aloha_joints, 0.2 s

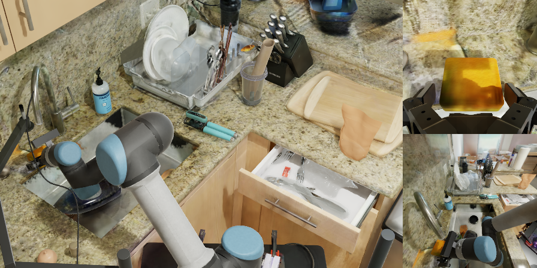R joints -131 -47 97 -190 -94 3, 434 676 184, 55 53 -65, 69 -72 0, 85. Camera -903 99 1563, 73 1 -68, 2 -100 0
[-2.288, -0.816, 1.689, -3.310, -1.638, 0.057, 1.00]

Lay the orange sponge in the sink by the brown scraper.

[-2.294, -0.777, 1.621, -3.278, -1.633, 0.054, 1.00]
